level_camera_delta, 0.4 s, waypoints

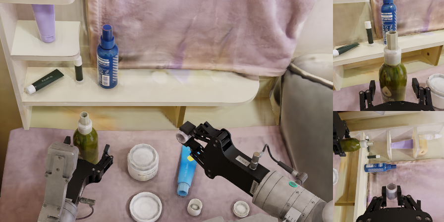R 87 568 412, -74 10 66, -3 -99 11, 18. L -87 731 487, 18 14 97, 98 0 -18, 70. Camera 809, 7 78 63, 100 -9 0

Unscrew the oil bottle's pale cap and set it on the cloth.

R475541493473505523482 L502501497500500500501
